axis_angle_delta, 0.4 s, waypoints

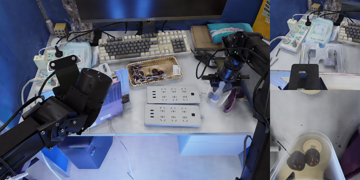R 390 -409 68, -2 1 -100, -20 -98 0, 35. L 371 99 271, 86 21 -46, 23 -97 -1, 28. Camera 12 -10 718, 56 -10 -82, -19 -98 -1

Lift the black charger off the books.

right position: 0.0 0.0 0.6; rotation: -0.75 0.67 0.02 0.3; gripper: 3.6
left position: -0.1 -0.4 0.3; rotation: -0.27 0.39 -0.88 1.1; gripper: 0.0
